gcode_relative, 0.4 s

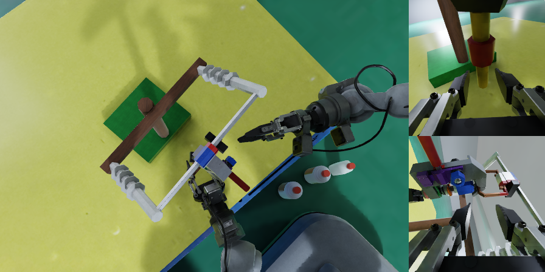R 495 -55 327, 40 88 26, -11 -24 97, 40. L 555 47 79, 91 -27 -31, -31 -95 -7, 38. Camera 463 91 957, 14 -13 -98, -67 -74 0

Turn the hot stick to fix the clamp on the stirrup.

T1 G91 G1 X0.0 Y0.0 Z0.0 A0.0 B0.0 C0.0 S40.1
T2 G91 G1 X0.1 Y0.4 Z-0.1 A1.7 B0.7 C-16.0 S38.6
